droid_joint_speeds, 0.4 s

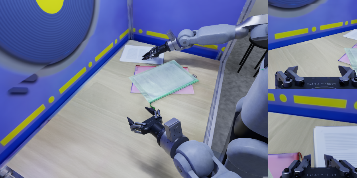R joints -45 40 -8 74 49 -14 -13, 636 -339 44, 78 32 -54, 37 -93 -2, 28. L joints 101 -49 -20 -125 -28 12 -6, 413 135 136, 84 -42 -34, -44 -90 0, 88. Camera 213 483 685, 36 -60 -72, -86 -51 -1

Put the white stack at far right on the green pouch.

[0.05, 0.01, -0.04, -0.05, -0.07, 0.01, -0.04, 0.72, 0.00, 0.00, 0.00, 0.00, 0.00, 0.00, 0.00, 0.13]
